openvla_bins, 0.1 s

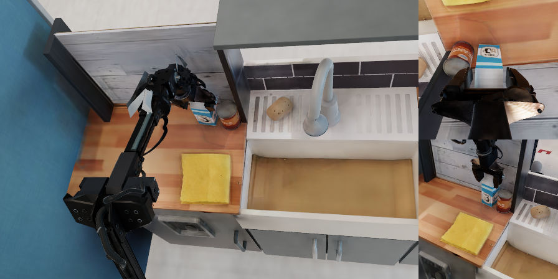R -25 -75 849, 30 17 94, -94 -11 32, 52. Camera 797, -24 -42 -87

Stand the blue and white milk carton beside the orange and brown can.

124 135 114 129 128 128 255
